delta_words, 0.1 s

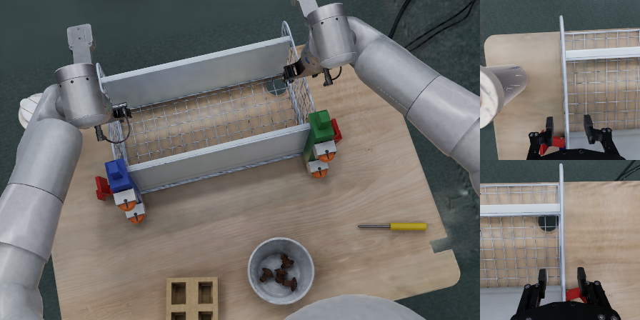R 124 1055 525, -8 97 24, 96 1 26, 41. L -252 1050 427, -7 97 25, 97 1 25, 41. Camera 1217, 0 95 31, 100 0 0

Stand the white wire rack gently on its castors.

R right 1 down 4 away 3 tipaway 0 close 1 L left 2 down 5 away 1 tipaway 0 close 1
